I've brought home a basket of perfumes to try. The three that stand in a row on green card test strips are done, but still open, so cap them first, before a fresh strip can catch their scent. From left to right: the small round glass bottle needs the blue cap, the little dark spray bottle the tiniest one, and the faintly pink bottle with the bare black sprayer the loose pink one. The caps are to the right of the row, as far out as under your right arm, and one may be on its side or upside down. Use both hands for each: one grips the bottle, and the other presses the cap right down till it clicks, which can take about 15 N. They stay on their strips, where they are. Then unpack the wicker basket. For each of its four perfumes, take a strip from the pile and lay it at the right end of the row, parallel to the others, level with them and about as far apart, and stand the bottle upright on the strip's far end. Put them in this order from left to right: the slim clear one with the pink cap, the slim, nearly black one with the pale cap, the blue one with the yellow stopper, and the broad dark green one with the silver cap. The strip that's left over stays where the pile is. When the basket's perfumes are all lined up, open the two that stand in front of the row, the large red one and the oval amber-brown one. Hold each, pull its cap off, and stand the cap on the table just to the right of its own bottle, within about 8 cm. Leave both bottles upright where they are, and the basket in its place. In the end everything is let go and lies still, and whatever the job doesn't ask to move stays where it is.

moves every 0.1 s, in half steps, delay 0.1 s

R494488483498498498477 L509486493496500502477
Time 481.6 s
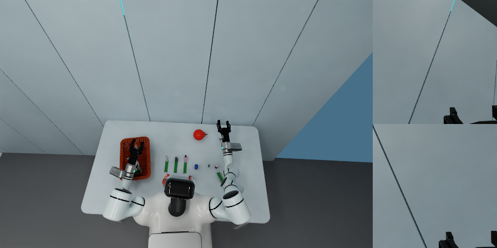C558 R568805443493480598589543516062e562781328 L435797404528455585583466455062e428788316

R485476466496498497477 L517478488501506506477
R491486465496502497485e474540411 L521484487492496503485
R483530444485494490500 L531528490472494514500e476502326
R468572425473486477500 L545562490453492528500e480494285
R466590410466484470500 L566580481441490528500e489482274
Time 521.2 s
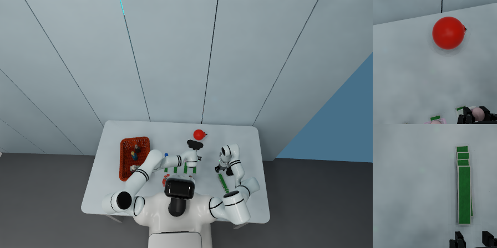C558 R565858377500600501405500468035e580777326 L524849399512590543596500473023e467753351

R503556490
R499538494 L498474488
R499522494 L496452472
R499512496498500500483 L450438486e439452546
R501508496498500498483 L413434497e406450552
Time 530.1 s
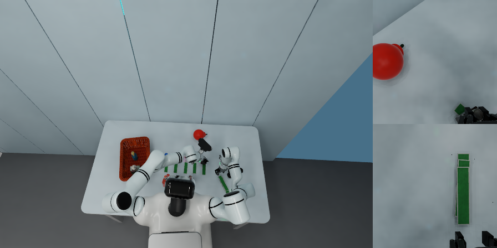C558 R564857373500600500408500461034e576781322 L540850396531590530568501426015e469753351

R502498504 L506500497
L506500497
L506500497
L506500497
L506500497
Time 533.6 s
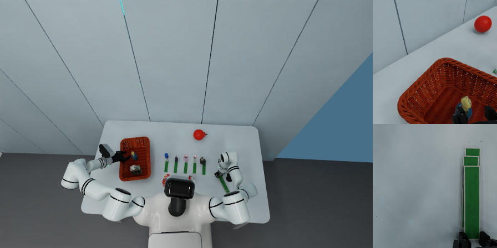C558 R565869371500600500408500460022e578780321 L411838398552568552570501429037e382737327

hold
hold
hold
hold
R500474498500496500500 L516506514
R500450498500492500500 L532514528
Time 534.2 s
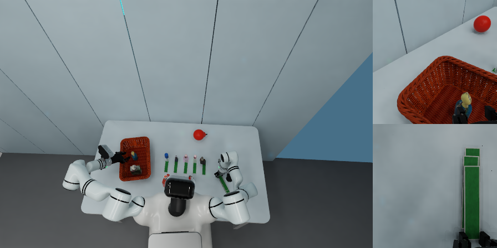C558 R565868371500600500408500460022e579780321 L411839397552567552570501429037e383740327

R496458501500458500500 L541522537500500498500
R494476501500424500500 L539530535e520544512
R490482503500414500500 L527524523e512540500
R493484507502414500500 L517520508
R491486509502412500500 L502512500500500500462
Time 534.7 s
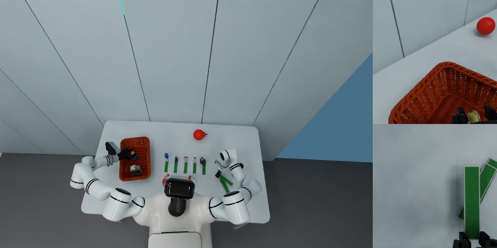C558 R563861371500600499443499418022e583777323 L419844405553567552570500429037e386746330

R491486507502414500500e508488513 L502504502500500500462
R489490507502414500500e506490513 L500500502500500500475
R488494502500414500500 L500500500500500500483
R486498504500414500500 L500500500500502500483e496508488
R489502507502414500500 L500500500500502500483e496508488
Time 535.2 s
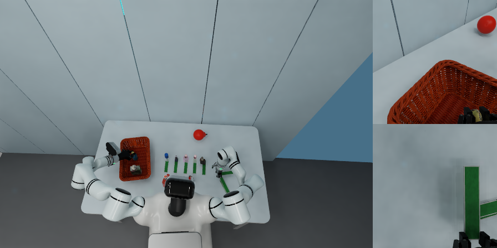C558 R560859371500600499513500401022e586773327 L419845405553567552570499429018e387748330

R489506507502414500500 L499502496
R491508505502414500500
R489512506502414500500
R489514506500414500500
R489514506500414500500
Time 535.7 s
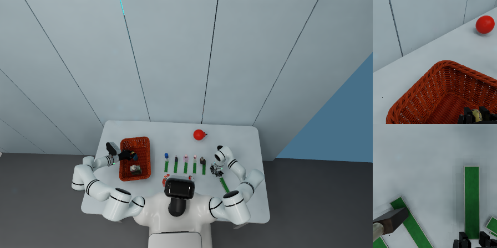C558 R556862372500600500585500448022e587769331 L419845405554567552570499428018e387749329

R487516508502414500500e491498509
R493526505502450500500e486510502
R494538501500486500500
R498530496
R496518497
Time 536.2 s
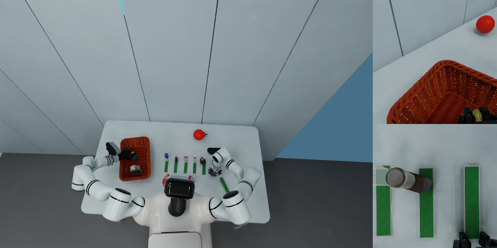C558 R555868373500600501600500492022e585769333 L419845405554567552570499428018e387749328

R496508499
R500504498
hold
hold
hold
R500500500500498500514 L500474500
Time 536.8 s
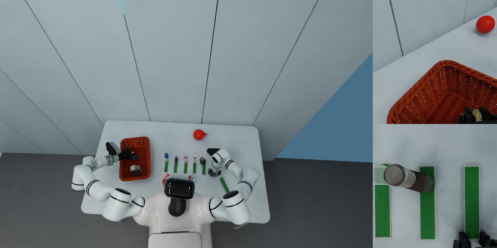C558 R554869373500600501600500492022e584770333 L419845405554567552570499428018e386747328

R500500500500500500513 L500448500
R500500498500500500509 L502406502
L506380499
R500474498500502500500 L545396488502502504490
R502446498 L578428478503506506490
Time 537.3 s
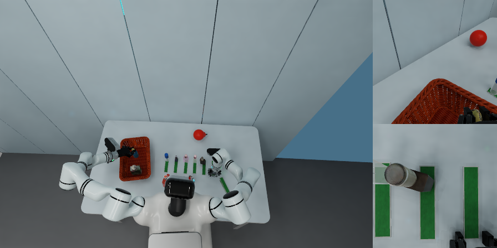C558 R554869372500600501600500492034e585770332 L424827403554566551570498428018e381732325

R524454501500540500500 L613458469500510502490e497466490
R548474500500578500500 L616472477500508502490e502488504
R559490490498590498500 L622484480502508502490
R555494489498588498500 L627486488502508502490
R547496490500588500500 L634488491500508502490
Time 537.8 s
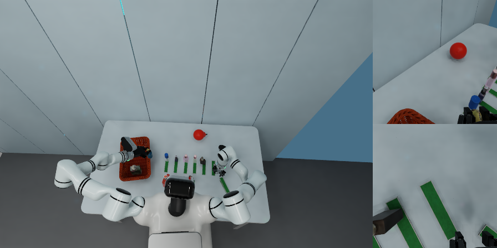C558 R561861372499600501586501448034e589768330 L449818397556567548566499425018e381724325

R545496490500588500500 L636486493502508500490
R535496489498588500500e494522472 L639486496502508500490
R525496493498588500500e485526478 L640490494500508500490
R511498489498588500500 L643488496500510500490
R504498487498588500500 L642488494500510498490
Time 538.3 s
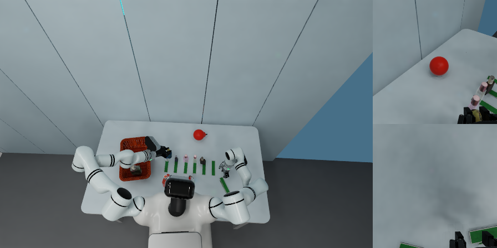C558 R571859372500600501519501402034e590773323 L481816396558568546562500422018e392728343

R497494492498588502500 L641490496500508500490e597532566
R491494493498588502500 L641492496500508500490e604532559
R485494494500586500500 L644496492500508498490
R479494495500586500500 L642498492500508500490
R477496495500578502500 L644500490500510500490
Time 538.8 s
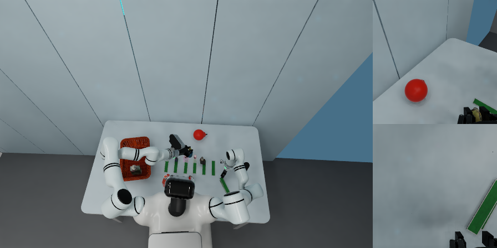C558 R571858370501600501439501420034e584778320 L515814397560567543558500418018e417735359

R479496497500568502500e459522493 L644502490500510500490
R483496496498546502500e469516498 L640516488500510500490
R485498496498526500500 L639528486500512500490e622530488
R492498501500512500500 L607566484500514500490e594556476
R496498502 L578596480498514496490
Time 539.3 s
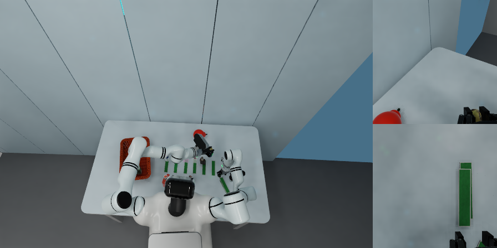C558 R567857369500600500407500463034e577782319 L551819398563567539551501414018e449740362

R498498502 L532618484498512500490
L512618484498510498490
Re512494502 L502586488
Re514494502 L504554485
R504498503 L507526489
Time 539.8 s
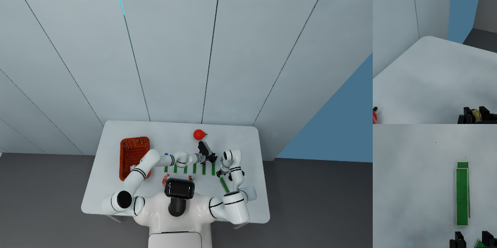C558 R567857369500600500407500464034e577782319 L557843397566566534546500411018e461755353

L501516494
L503506496
L500504498
hold
hold
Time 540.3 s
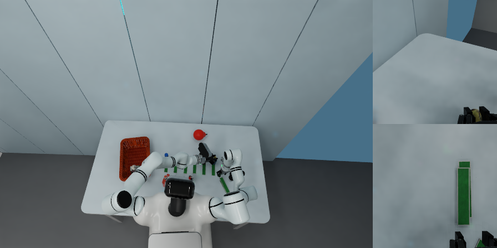C558 R567857370500600500407500464034e578781319 L558846396567567534545500411018e463757351

hold
hold
R499524496500500500506 L502498500500500502514
R501546494500500500506 L502498500500500502514
R500556488 L502498500500500500512
R501554492
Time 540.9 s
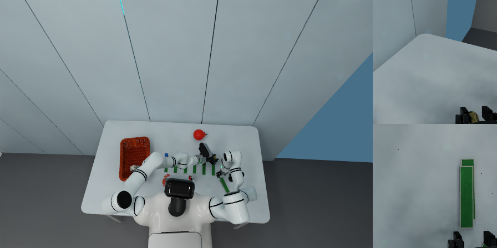C558 R567861370500600501407500464039e578782318 L558845396567567533545500411028e464756351

R499538494 L481484492
R499522496 L466466484
R498510498500500500478 L420460490500496502525
R500506498500500500478e510494503 L386462493499492504525
R500502498498500500485e513494504 L367474499497490506516
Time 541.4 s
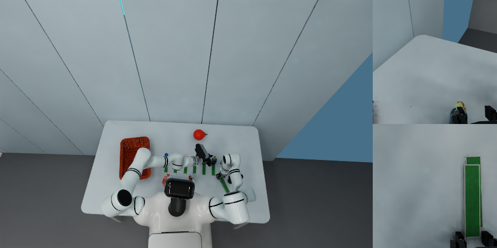C558 R567869369500600501407500464033e576783317 L553840391567567532543499410038e450757355

R506500499 L363486504497488506500e376498494
L363490502497488508500e381496481
L364492495495488507500
R500500498500500500506 L364492493495490507500
R500500498 L362494494497490506500
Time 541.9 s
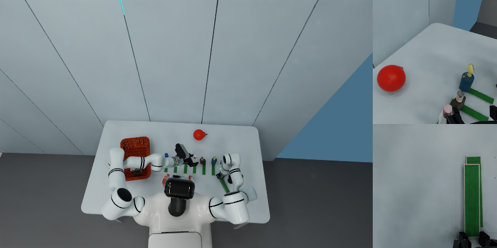C558 R567869369500600500407500464022e578782317 L519833387562571534550498414054e418754353

L364496491497490508500
Re512494502 L366496489495490509500
Re512494502 L367496487495490507500
L365500485497488506500
L364504481497488508500
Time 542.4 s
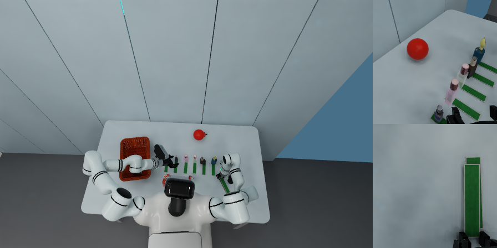C558 R567869369500600500407500464022e579781317 L487831384556575537557498418054e395743343

L366502479495490509500
L366502479495490507500
L366502479495490507500
L366506477495490507500
L368506479497490506500
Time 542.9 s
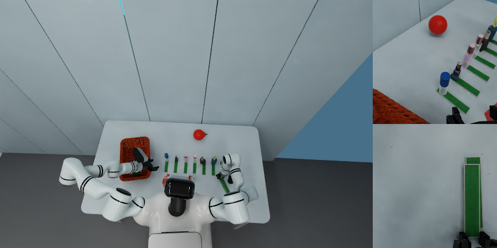C558 R567869369500600500407500464022e579781317 L455831379549579538563498422054e382728328

L368506477497490506500
L369508472495490507500
L382506477497490506500
L398504479497492506500
Re510494503 L429504483497494504500
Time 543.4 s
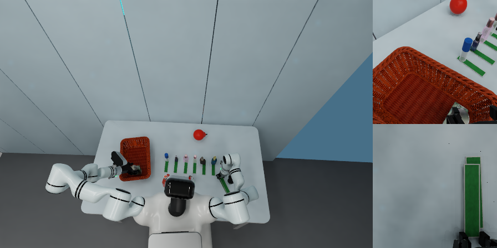C558 R567869369500600500407500464022e579781317 L425833373542582539569500427054e379717318

Re511494505 L454504490
L483502494
L492502497e497504490
hold
hold
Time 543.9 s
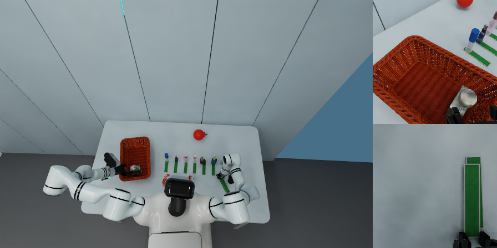C558 R568869369500600500407500464022e580781318 L417833372540583539570500429054e378716315

L498502498
hold
hold
hold
R500476500500494500500 L516512512
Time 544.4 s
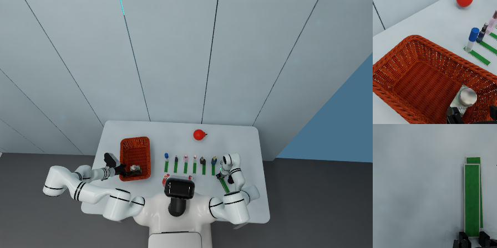C558 R567869369500600500407500464022e581780318 L417833371540583539570500429054e378716315

R500450500500490500500 L533524524
R505460505500456498500 L542536529
R509482507500422498500 L538542527
R511492509500412500500 L524532517
R513492510502414500500 L517518510
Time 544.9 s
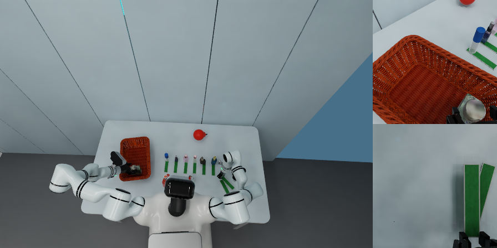C558 R567863369500600499429499430022e585777320 L423840377540583539570500429054e379723320

R513492510502414498500e516484512 L507508505500500500460
R511492509500414498500e512484513 L502504502500500500460
R507496507500414500500 L500500500500500500460
R509498507500414500500 L502500500500500500468
R509498507500414498500 L502500500500500500468
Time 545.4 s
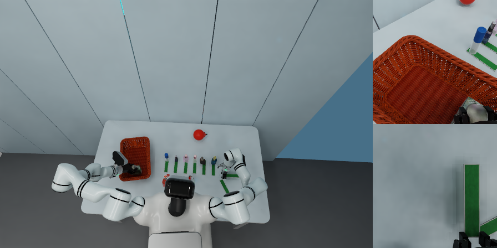C558 R569862370500600500503500400022e590772323 L424842378540583539570500429032e379726321

R507498507502414500500 L500500500500500500468
R505502507502414500500
R507504505500414500500
R503504506500414500500 Le497506490
R505504505500414500500 Le497506490
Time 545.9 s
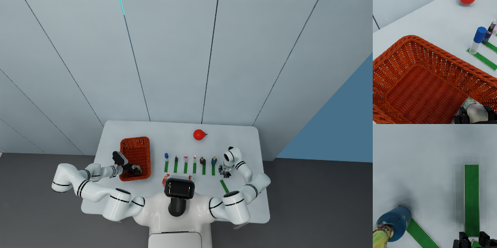C558 R570863371500600500575500434022e593767326 L424842378540583539571500429032e379726321

R502506504500412500500
R505506505502414500500e504494501
R502520504502450500500e494508497
R502536500500484500500
R499532494
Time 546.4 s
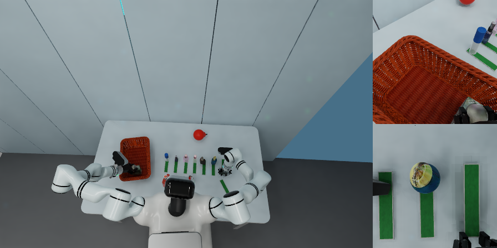C558 R571866372501600501600500492022e594766328 L425842378540583539570500429032e379726320

R498520496
R498508500
R498504498
hold
hold
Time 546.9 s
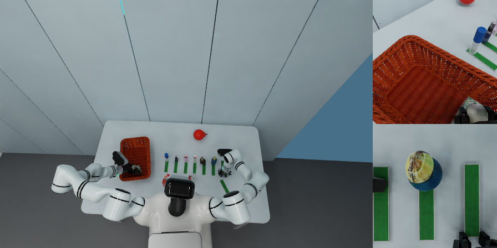C558 R571869372500600500600500492022e592767328 L424842378540583539570500429032e379726320

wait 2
R500500500500500500514 L500474500
R500500500500500500513 L500448500
R500500500500500500509 L503406510
L508380517
R496472501 L538390547508502501490
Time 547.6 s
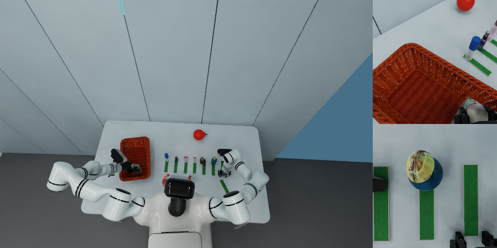C558 R571869372501600500600500492033e592767328 L425833377540583538571498430032e379717320

R492444503502498500500 L562416573512502502490e530448530
R453428524524490497500 L587440584514504500490
R413426544541480493500 L596452590516506502490
R383430545550472494500 L606468587512504500490
R381434550551474491500 L616476584510504499490
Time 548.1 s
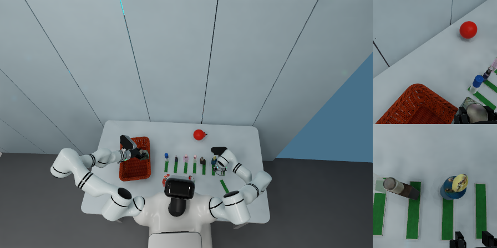C558 R559855378503598520600497500034e594766327 L442814394539580545571505430032e389705332

R389442543546476494500 L619492577508504499490
R396446540540478495500 L620508569
R429462527528486496500 L620530555
R452474516516492500500 L621540549496502499490
R483488508508498499500 L620552539492502499490
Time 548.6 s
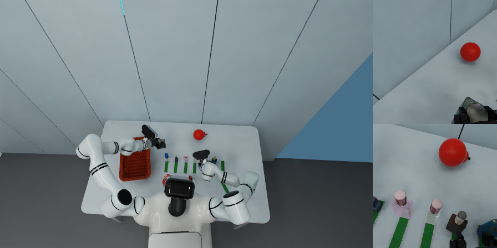C558 R537843387502586552598489515034e585773329 L469816413539578548571508430032e406712352

R492496503e493508495 L619558535490500497490
L621564529490502497490
L618568527490500497490
R506500497 L612570522490498497490
R506500499 L603570517490498497490
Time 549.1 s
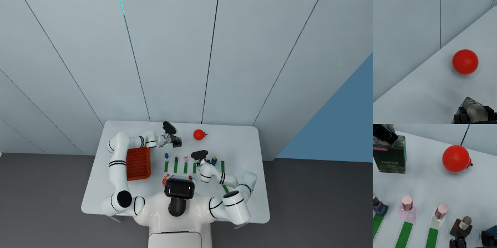C558 R535842388502584554598488515034e583774328 L496832423539582543570504429032e429728363

L565556504492498497490e543594488
L527548490494498497490e510574485
L495536493
L498518498
L504502501
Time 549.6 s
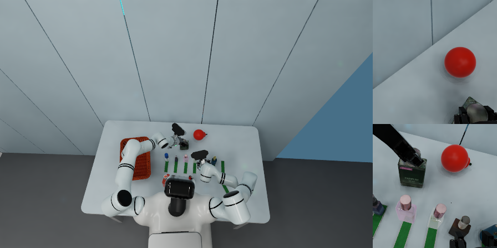C558 R535842388502584554598488515034e583774328 L506843425539583539570501429032e439745361

L503498506e496510497
L502498504e496508497
hold
hold
hold
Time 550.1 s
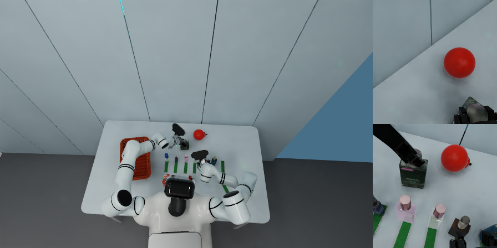C558 R535842388502584554598488515034e583774328 L506844425539583539570500429032e439747361

R496512519 L500498502500500500514
R495524537 L500498502500500500514
R493534543 L500498500500500498512
R493540539498498502500
R495532525 L489480489
R498518516 L479460480
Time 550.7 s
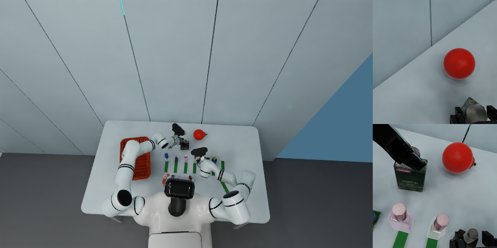C558 R535849396502585553598488515034e581774330 L506843424540583539571499429044e437746361

R495508507500500500466 L462446456506498501500e421462500
R494502503500500500466 L453442431510496499500e397480487
R494500501502498500477 L444458408514494500500
R496500502502500500485 L439474405516490500500
R496500502500500500485 L446492396514490498500
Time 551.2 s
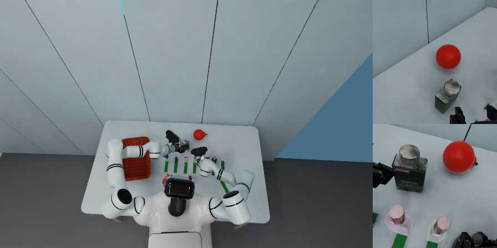C558 R535851397502585553598488515015e580774331 L499832406540580545574501433044e419743358

R496498502500500502485 L448500394512490496500
L448512392511488493500
L447524390511488491500e436604375
L444538392509490491500e433596341
L444546396507490489500
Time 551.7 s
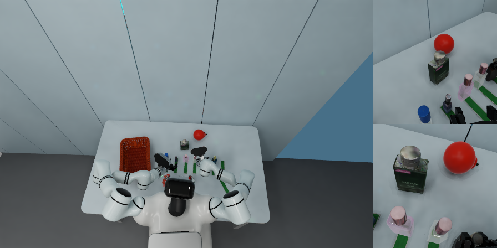C558 R535851397502585553598488515015e580774331 L486834380540571558579505439044e402762335

L443554399507490489500
L443558402509490489500e466514285
L444556412509492491500e489496290
L447556416505492491500
L466540442503496496500
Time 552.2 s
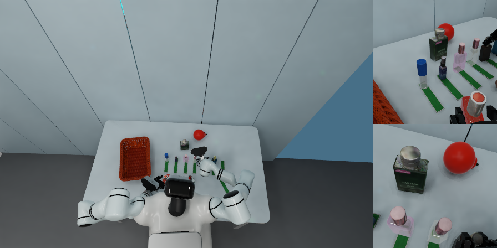C558 R535851397501585553598489515015e580774331 L474845360542562566584501446044e392770293

L481524462e521490427
L494506487e516496454
L497506490
hold
hold
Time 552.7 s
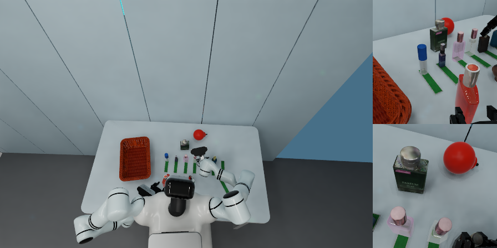C558 R535851397501585553598489515015e580774331 L469851351542561567585500447044e396767277

hold
R502494500
R502486500
R516488502501500510490
R529494504503500520490
R536506501502502516490
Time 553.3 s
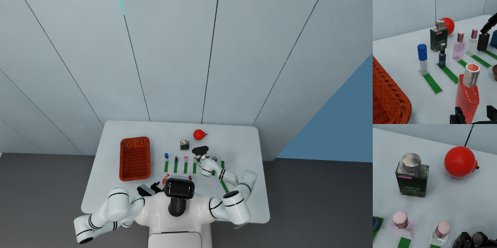C558 R534849398498584554598492516015e582773330 L469851351542561567585500447044e396767277

R530516498501502508490
R510514497
R506510497
R502506500
hold
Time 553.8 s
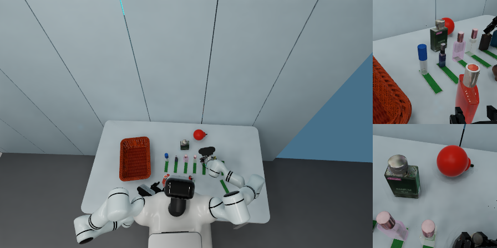C558 R540850398492583555599500515015e590772324 L469851351542561567585500447044e396767277

hold
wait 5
R500500498500498500514
R500500498500500500514
R502498500500500500512
hold
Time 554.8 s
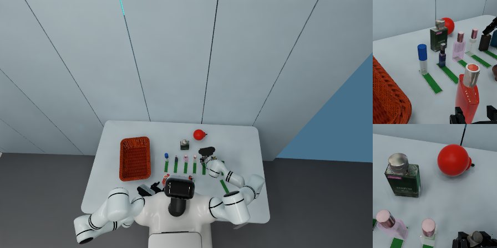C558 R540851398492583555599500515026e590772324 L469851351542561567585500447044e396767277

R502478486
R503458473
R487434474500500500527
R471420480500502500527
R432442523502500500517
